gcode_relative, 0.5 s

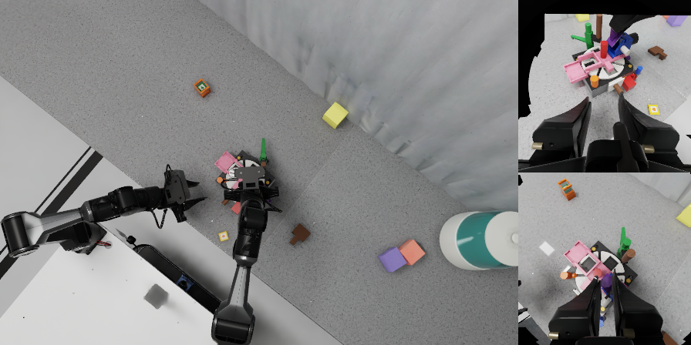R 427 -34 147, 44 38 -82, 66 -75 0, 14. L 309 70 119, 62 -44 -65, -58 -81 0, 39. Camera 274 -165 1503, 13 9 -99, 61 -79 1

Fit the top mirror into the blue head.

T1 G91 G1 X0.2 Y0.4 Z-0.4 A0.0 B0.0 C0.0 S0.0
T2 G91 G1 X0.0 Y0.0 Z0.0 A-0.1 B0.1 C0.1 S39.0
